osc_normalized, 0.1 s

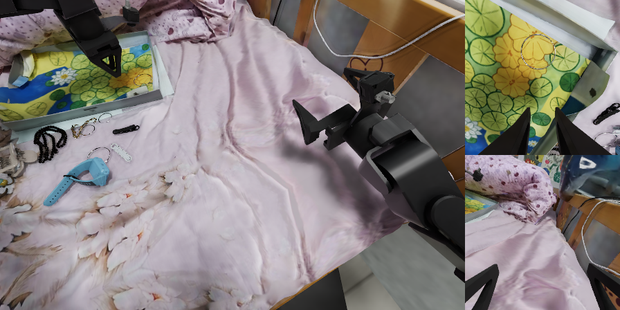R 492 -131 140, 91 42 -5, 41 -85 33, 99. L 634 311 70, 2 0 -100, -75 -66 -2, 27. Base. Camera 218 27 401, 48 0 -87, 0 -100 0

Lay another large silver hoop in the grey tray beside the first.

[0.000, 0.000, 0.000, 0.000, 0.000, 0.000, -0.98, -0.156, 0.026, 0.002, -0.015, 0.012, 0.040, 0.43, 0.000, 0.000, 0.000]
